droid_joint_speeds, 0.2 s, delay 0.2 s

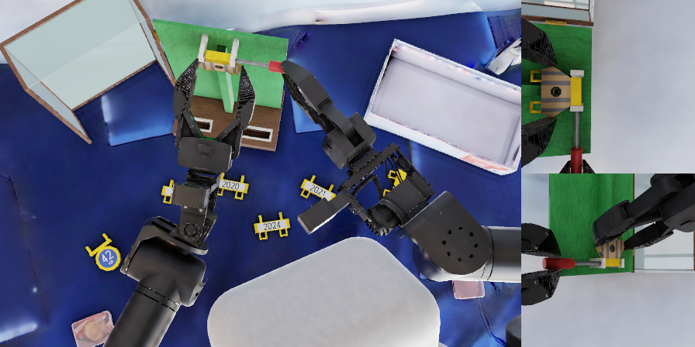R joints -28 -58 76 -140 52 48 -4, 450 -54 321, 87 49 0, 0 1 100, 15. L joints 5 20 -33 -101 6 -24 18, 486 45 288, 90 -30 31, -32 -95 0, 65. Camera 151 33 1132, 18 -3 -98, -15 -99 0

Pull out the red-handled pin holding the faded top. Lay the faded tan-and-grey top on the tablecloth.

[0.02, -0.06, -0.02, -0.03, -0.04, -0.02, -0.05, 0.98, 0.00, 0.00, 0.00, 0.00, 0.00, 0.00, 0.00, 0.42]
